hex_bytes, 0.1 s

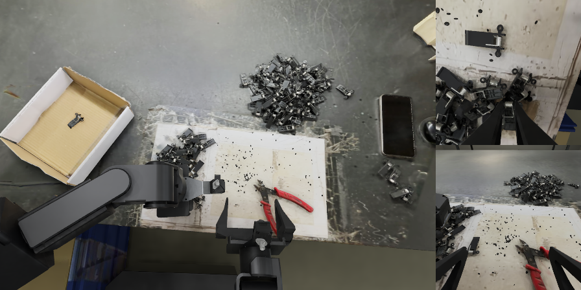R 67 518 29, 3 37 93, 100 1 -3, 99. L -79 575 56, 16 99 0, 6 0 -100, 14. Camera 600, -1 96 29, 100 1 0

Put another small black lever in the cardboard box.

80080080080080080002E7DB7CD74B82C805778FFF
